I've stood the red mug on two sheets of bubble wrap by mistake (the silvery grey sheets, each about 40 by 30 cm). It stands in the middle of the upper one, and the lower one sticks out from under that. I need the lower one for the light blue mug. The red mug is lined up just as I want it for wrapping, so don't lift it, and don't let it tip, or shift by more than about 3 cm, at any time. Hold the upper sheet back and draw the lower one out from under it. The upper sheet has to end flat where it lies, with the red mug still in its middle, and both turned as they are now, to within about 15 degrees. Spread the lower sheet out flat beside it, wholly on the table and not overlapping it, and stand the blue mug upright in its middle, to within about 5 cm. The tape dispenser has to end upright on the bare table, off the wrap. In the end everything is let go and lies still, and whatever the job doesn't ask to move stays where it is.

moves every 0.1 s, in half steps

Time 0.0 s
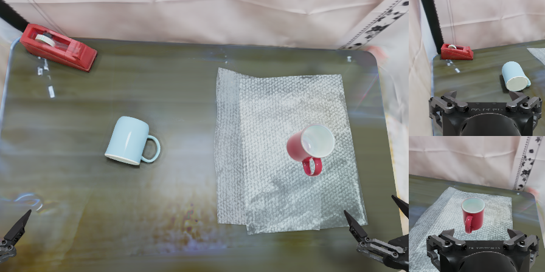C576 R588635250478560577596500527103e583593104 L422633250525558578596497471102e417586103

L523514512498500496500
L544528525493500490500
L575542541491500485500e459540549
L594554550489498481500e456550565
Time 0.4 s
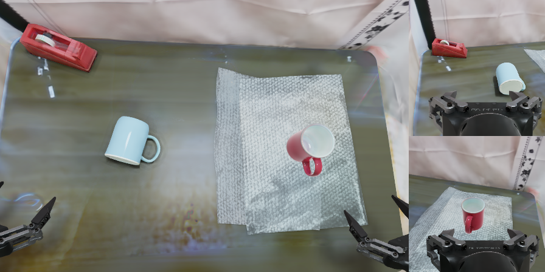C576 R588635250478560577596500527103e583593104 L433640257529560575596488473102e412592110

L608564553484500477500
L608564557484500477500
L594560550487500481500
L581556539489500485500
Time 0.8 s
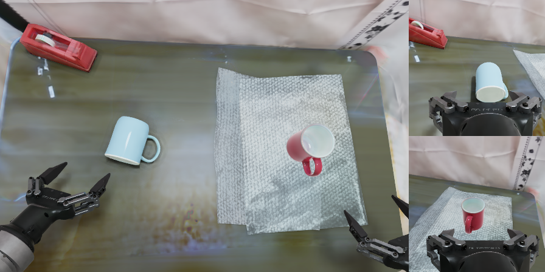C576 R588635250478560577596500527103e583593104 L454651268538561570593471476102e403603127

L554540526491500489500
L535526518493500492500e473508542
L513514509e476496524
L504506502
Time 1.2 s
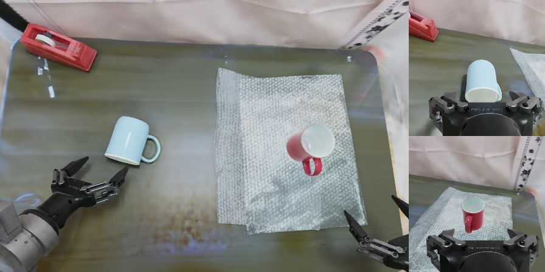C576 R588635250478560577596500527103e583593104 L460656271540562567591465477102e401606135

hold
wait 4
L509516515
L518530531
L525542540e482514555
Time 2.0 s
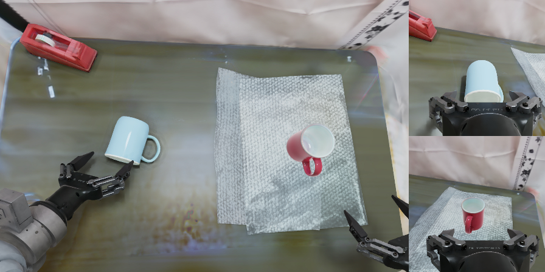C576 R588635250478560577596500527103e583593104 L463659275540562568591466477102e401608139

L527548542e474510564
L520544535
L518536525
L513522519500500500500e480496535
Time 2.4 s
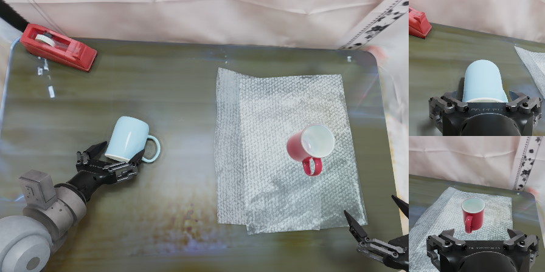C576 R588635250478560577596500527103e583593104 L467667282540562567591465477102e398611149

L509516511e466486534
L502510506500502502460
L502504500500502500460
L500500500500500500460
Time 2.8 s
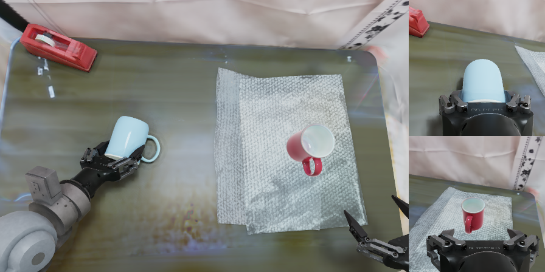C576 R588635250478560577596500527103e583593104 L468668283541562567591466476080e395609153

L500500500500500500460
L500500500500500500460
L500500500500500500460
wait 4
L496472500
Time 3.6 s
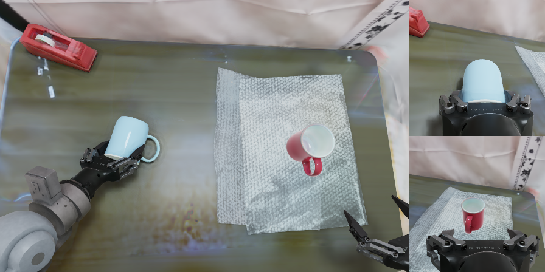C576 R588635250478560577596500527103e583593104 L467668283540562567591466477080e395609153

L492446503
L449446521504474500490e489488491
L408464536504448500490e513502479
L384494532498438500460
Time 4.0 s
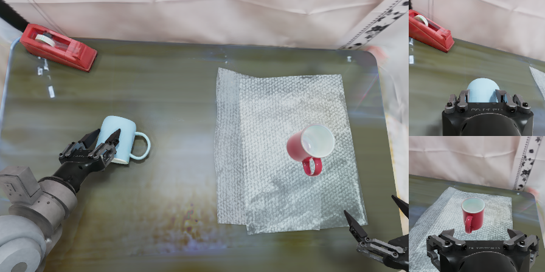C576 R588635250478560577596500527103e583593104 L454658289523560576594466499046e396609151

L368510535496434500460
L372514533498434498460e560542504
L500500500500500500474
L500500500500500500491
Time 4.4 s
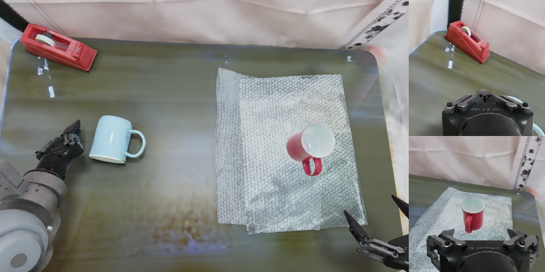C576 R588635250478560577596500527103e583593104 L439660293502561579591466524000e402614150

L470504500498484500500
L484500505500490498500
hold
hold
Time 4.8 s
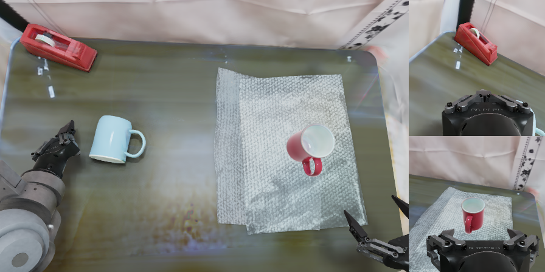C576 R588635250478560577596500527103e583593104 L436660293498562579590466529000e403614149

hold
L511482485500510498519
L522464470502520498519
L538452443502536496540
L555454420500548494540e395388461
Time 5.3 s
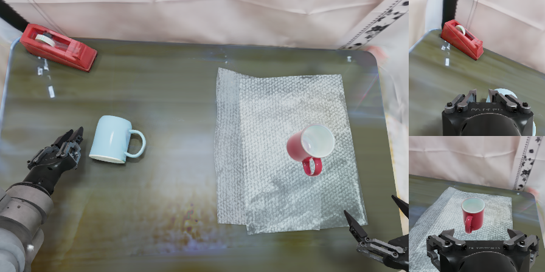C576 R588635250478560577596500527103e583593104 L442654285515561577592463511033e395606144

L551482420502544496540e402386472
L547510429502538496540
L530526446498526496540
L512522469498514498534
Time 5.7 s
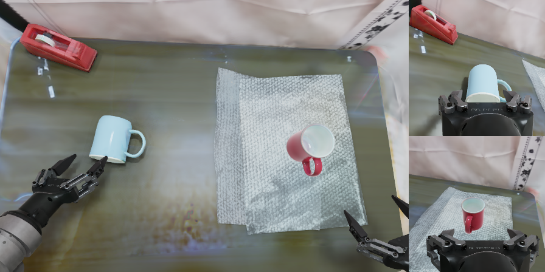C576 R588635250478560577596500527103e583593104 L451655272535560572591460489087e382589140

L505512486500506500520
L502506494500502502509e490490505
L502502496e492492507
hold
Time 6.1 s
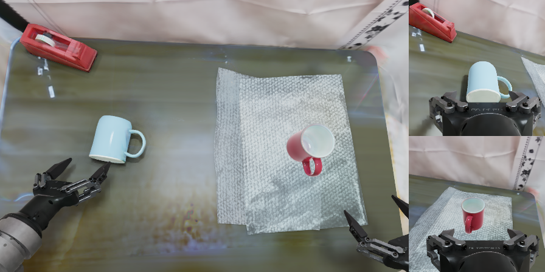C576 R588635250478560577596500527103e583593104 L451656271536560572591460488101e381588141

hold
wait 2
L515516513498502498500
L526534526
L525544542
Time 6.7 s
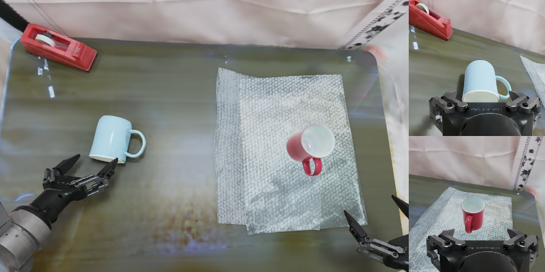C576 R588635250478560577596500527103e583593104 L455660275537560571590459487101e382592145

L525550548
L519542545e515540547
L512536533e509526540
L508524524
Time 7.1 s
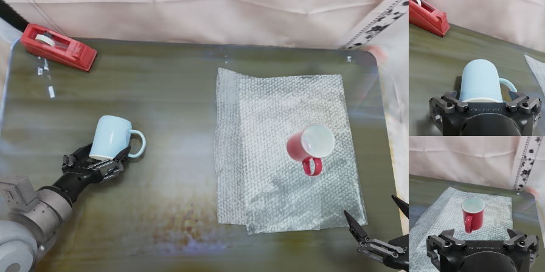C576 R588635250478560577596500527103e583593104 L459667282537560570590459487101e385600152

L505516518
L503510508500502500460
L498506502500502502460
L496504500500500502460
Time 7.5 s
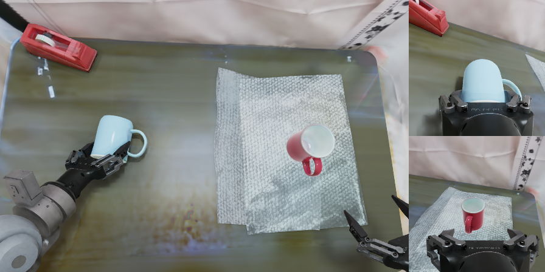C576 R588635250478560577596500527103e583593104 L459668284538560570590459487080e386602154

L498502502500500500460
L498502502500500500460
L498502502500500500460
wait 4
L498476500
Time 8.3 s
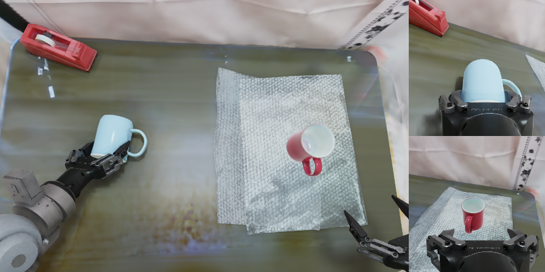C576 R588635250478560577596500527103e583593104 L459668284537561570590459487080e386602154

L498450500
L479434511501488510490
L459434523499478518490
L452444527499472520490e500510530
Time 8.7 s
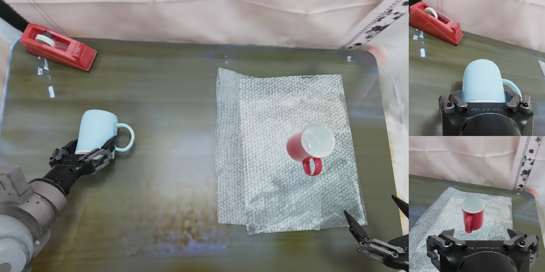C576 R588635250478560577596500527103e583593104 L450661286522567571595469500080e387602155

L444452534500470524490e501514546
L438466532498470526490
L438474534498468526490
L432486535496464528490e535540570
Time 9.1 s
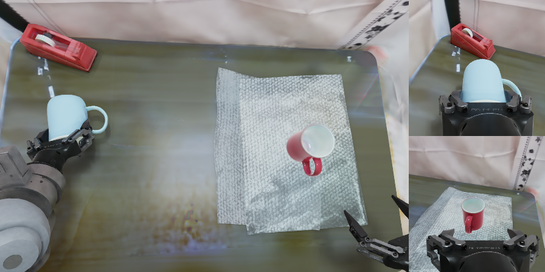C576 R588635250478560577596500527103e583593104 L435656292489570570596490525080e391609165

L424494537494462530490e536534582
L420504537494462530490
L424514535494462530490
L444528526495472522490
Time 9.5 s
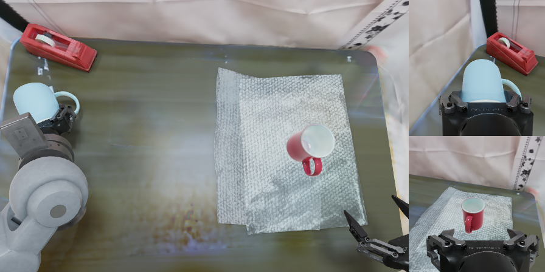C576 R588635250478560577596500527103e583593104 L419658298456567560586512550081e401616179

L465534518497482514490
L480536507499492508490
L494532504
L498526502
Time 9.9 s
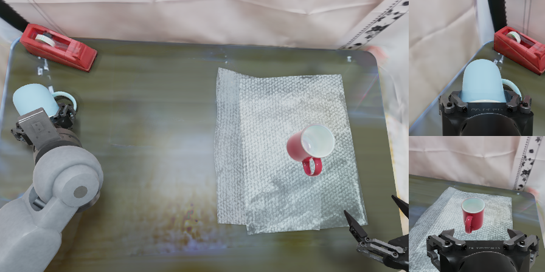C576 R588635250478560577596500527103e583593104 L415666300450566556582517554081e404618182

L498522500
L500514502
L502510502
L502504502
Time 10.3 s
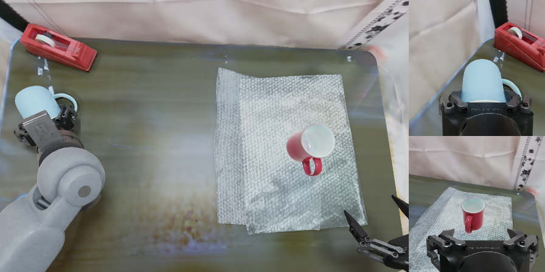C576 R588635250478560577596500527103e583593104 L415668300449565556582517554081e404618182

hold
L504502500
hold
L504502498
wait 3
L502502500500500498522
L502502500500500498522
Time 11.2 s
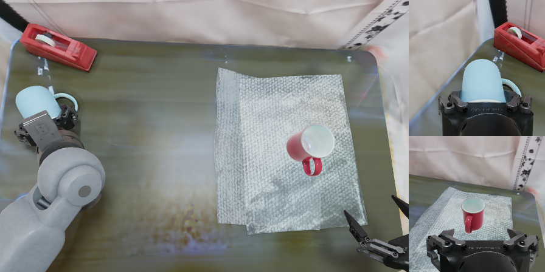C576 R588635250478560577596500527103e583593104 L415669300450565556582517554088e404618182

L500500500500500500519
L498496502500500500507
L498496502
L498496500
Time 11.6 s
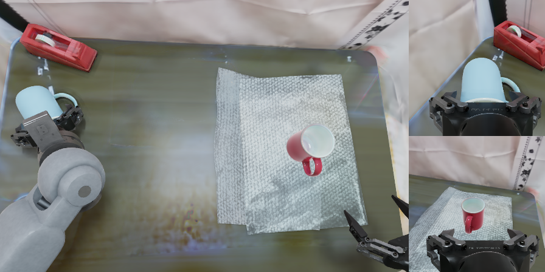C576 R588635250478560577596500527103e583593104 L415669300450566556583517554101e404618182

L498496502
hold
R505510512500502500490 L511482485
R511522521500502500490 L524466470
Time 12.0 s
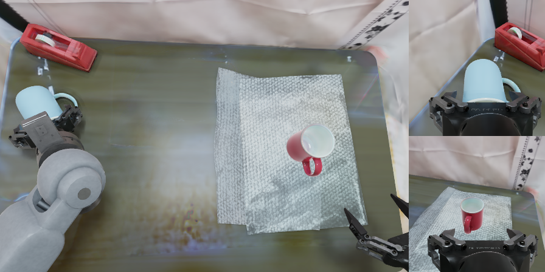C576 R589636251479560578597500526098e584594105 L416666298449565556582518554101e406619180

R514530531500502500481e536510524 L555448454
R518534535500502500486e542510525 L576436445
R519542541500502500474 L611458458500516494492e591546448
R523548549502504502480 L626490469497526488492
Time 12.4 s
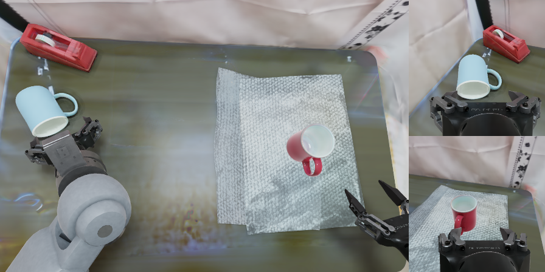C576 R593643258481559578597500524072e590597111 L433657289454567559586516548098e417625174

R526550552502504502469 L627500485497532490485
R528554554500506500478e537526548 L636508489495532490489
R528554556500506500468e539524549 L636510491495532490485
R526554554500504500478 L636508493495532490490
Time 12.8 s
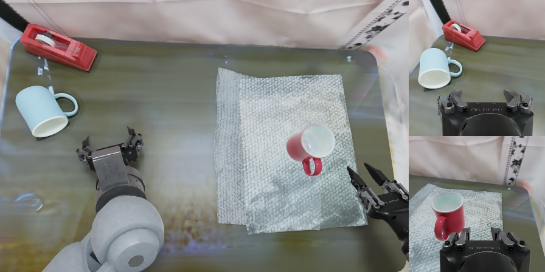C576 R598654269484558579598500520035e596604121 L460659287473571565596512527081e421626175

R525552548500504502470 L634510491495530492485
R521552545500504500480 L634510491495530490490e509500544
R519550539500504500478 L632514491495532492485e501496552
R514544535500502500487e516514535 L626510496498532494490
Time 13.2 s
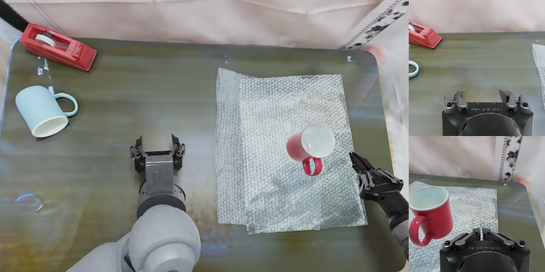C576 R602663278485558580598500518003e597609129 L487661285492574567600506505064e424627183

R512540523500502500495e518506527 L632514489495532492485
R505536516 L632512489495530490490
R503530508 L616520492495528492486e512490561
R503522508 L606526495496528494491e501484570
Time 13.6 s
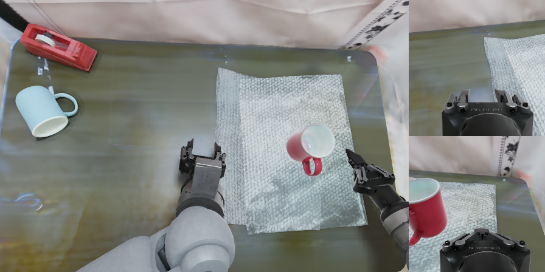C576 R603670281486558580599500517000e599610133 L514663283512576564598499483048e428626191

R500518506 L558536504498516498494
R500516504 L528548504
R500508502 L510542503e488488533
R500504502 L506530502e481482541
